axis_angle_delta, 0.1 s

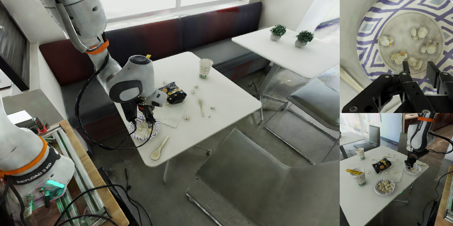R 411 -21 39, 0 0 -100, 28 96 0, 32. Camera 176 -430 646, 44 49 -75, 75 -67 1

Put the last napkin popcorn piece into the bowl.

position: 0.1 0.1 0.2; rotation: -0.56 0.06 -0.83 0.1; gripper: 3.2
